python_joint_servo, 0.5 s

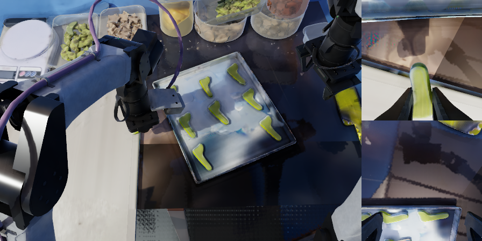R joints -14 111 88 -68 0 63, 350 -336 102, -1 1 -100, -97 -23 1, 79. L joints -29 120 88 -59 0 50, 340 65 45, -2 1 -100, -98 -20 1, 17. Camera -3 -3 688, 47 -3 -88, -15 -99 -5
right.servo_j([-0.243, 1.933, 1.532, -1.181, -0.006, 1.091])
right.gripper.move(0.079)
left.servo_j([-0.500, 2.097, 1.537, -1.032, 0.000, 0.864])
left.gripper.move(0.017)

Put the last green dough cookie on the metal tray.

right.servo_j([-0.243, 1.932, 1.551, -1.193, 0.000, 1.064])
right.gripper.move(0.080)
left.servo_j([-0.708, 2.184, 1.701, -1.103, -0.002, 1.105])
left.gripper.move(0.004)
